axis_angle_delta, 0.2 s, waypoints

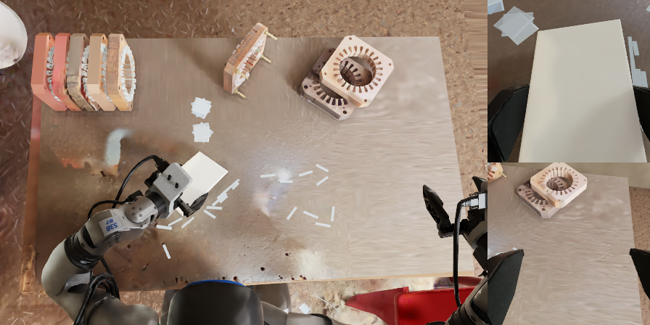R 232 -367 244, 79 13 -60, 16 -99 -1, 82. L 273 67 41, 50 -56 -66, -73 -68 2, 76. Camera 146 -3 860, 20 -5 -98, -1 -100 5

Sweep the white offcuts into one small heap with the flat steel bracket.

right position: 0.0 0.0 0.0; rotation: 0.84 -0.45 -0.29 0.2
left position: 0.1 -0.1 0.3; rotation: -0.25 -0.76 -0.60 0.6; gripper: 6.1
